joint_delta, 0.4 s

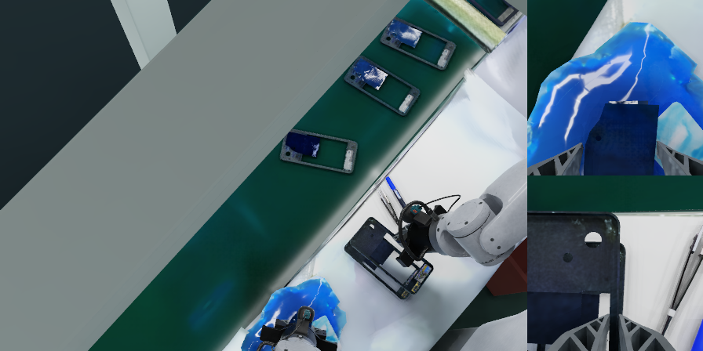R joints -41 -33 -7 -133 112 1 -67, 270 -89 69, 37 15 -92, 3 -99 -15, 5. L joints 55 -18 -20 -118 -42 47 -18, 301 180 59, 17 -31 -94, -88 -47 0, 45. Camera 331 253 1390, 17 -19 -97, -75 -66 0

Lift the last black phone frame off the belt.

R487381490576513479382495 L472441499535511537484515
